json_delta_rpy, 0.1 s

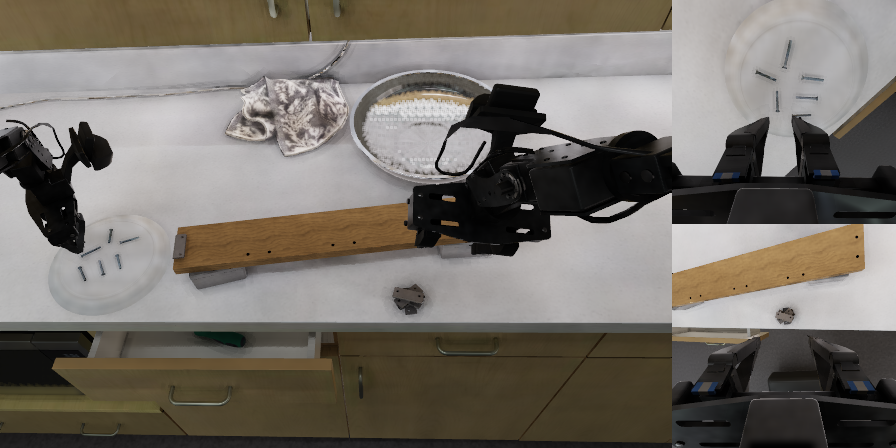R 344 -173 198, 38 13 -92, -14 -97 -20, 65. L 543 386 58, -1 0 -100, -91 -41 1, 29. Camera -6 -18 715, 61 -3 -79, -13 -99 -6

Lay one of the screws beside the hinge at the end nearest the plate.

{"right": {"position": {"x": 3.5, "y": 4.2, "z": -10.2}, "rotation": {"roll": -0.6, "pitch": 3.8, "yaw": -1.8}}, "left": {"position": {"x": -0.4, "y": -0.2, "z": 0.0}, "grip": 0.43}}
